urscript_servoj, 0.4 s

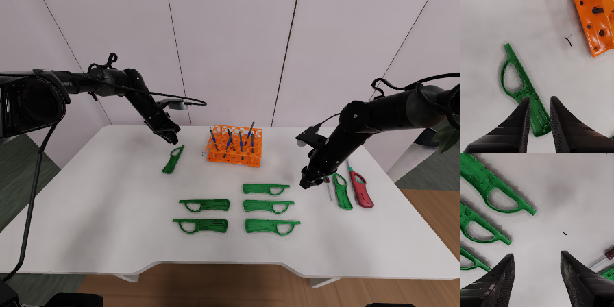R joints 10 101 -57 6 43 -33, 319 -223 87, 8 10 -99, 67 -74 -2, 46. L joints -3 131 -107 -18 64 35, 478 216 90, 7 -29 -96, -51 -83 21, 18. Camera 22 2 479, 71 1 -70, 2 -100 1
servoj([0.1723, 1.7590, -0.9946, 0.1022, 0.7464, -0.5771]) # right
rq_move(137) # right
servoj([-0.0569, 2.2923, -1.8617, -0.3150, 1.1221, 0.6116]) # left
rq_move(210) # left

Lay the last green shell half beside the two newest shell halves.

servoj([0.1675, 1.7510, -1.0099, 0.0836, 0.7682, -0.5746]) # right
rq_move(136) # right
servoj([-0.0813, 2.4593, -2.0649, -0.1249, 1.0944, 0.7845]) # left
rq_move(212) # left
